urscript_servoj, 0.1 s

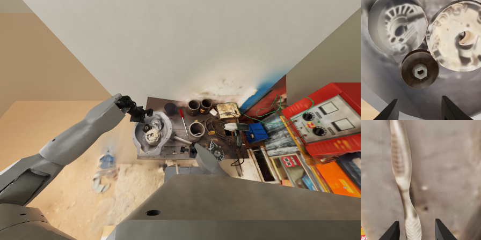R joints 14 -12 33 96 79 -40 74, 282 -50 18, 1 -2 -100, 99 -12 1, 30. L joints 16 61 -34 -108 -17 30 78, 463 315 279, 0 -17 -99, -100 0 0, 34. Torso joints -99. Base. Camera 159 61 908, 44 0 -90, 0 -100 0
servoj([0.2505, -0.2151, 0.5706, 1.6795, 1.3801, -0.7048, 1.2932]) # right
rq_move(171) # right
servoj([0.2740, 1.0721, -0.5913, -1.8823, -0.2990, 0.5247, 1.3589]) # left
rq_move(157) # left
set_torso([-0.099])
set_base([0.000, 0.000, 0.0000])

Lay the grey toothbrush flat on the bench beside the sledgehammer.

servoj([0.2502, -0.2132, 0.5920, 1.6795, 1.3719, -0.7129, 1.2932]) # right
rq_move(164) # right
set_base([0.000, 0.000, -0.0004])
